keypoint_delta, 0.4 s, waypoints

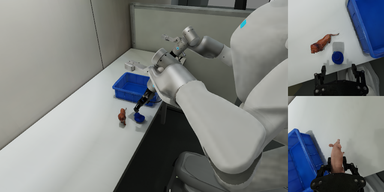R 100 491 905, -57 80 17, 70 37 61, 30. L -8 477 540, -32 91 25, 61 0 79, 70. Camera 586, 0 62 78, 100 0 0

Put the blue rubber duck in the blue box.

R478463477519510519477488483 L500499500503500504497500498
